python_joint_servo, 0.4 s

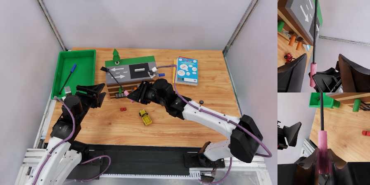R joints 51 80 56 4 -8 55, 243 65 235, 49 80 -34, 30 -52 -80, 16. L joints -16 32 32 -15 -2 -89, 259 199 264, 94 -24 -24, 23 -7 97, 54. Camera -164 19 960, 51 1 -86, 2 -100 0
right.servo_j([0.882, 1.396, 0.971, 0.077, -0.136, 0.968])
right.gripper.move(0.016)
left.servo_j([-0.279, 0.550, 0.561, -0.258, -0.036, -1.559])
left.gripper.move(0.054)

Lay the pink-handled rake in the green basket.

right.servo_j([0.936, 1.629, 1.261, 0.056, -0.087, 1.010])
right.gripper.move(0.000)
left.servo_j([-0.279, 0.549, 0.562, -0.259, -0.036, -1.559])
